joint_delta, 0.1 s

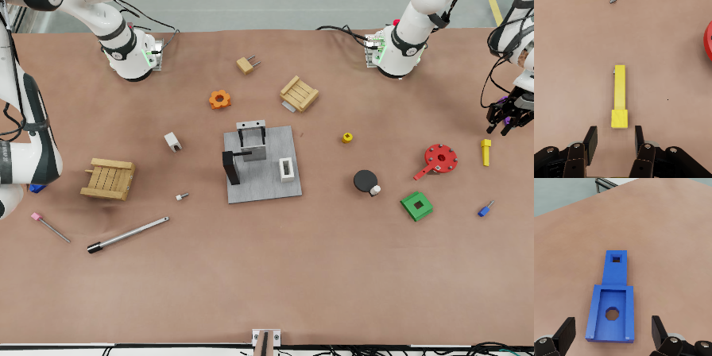R joints 13 37 -26 -100 -22 107 132, 509 -757 115, -50 -51 -69, -74 68 3, 81. L joints -127 -6 165 -153 -72 163 120, 342 800 63, 41 -8 -91, -20 -98 0, 44. Camera 827 30 932, -34 -2 -94, 0 100 -2

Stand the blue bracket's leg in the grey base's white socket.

R501583506567510488531508 L500500500500500500500499
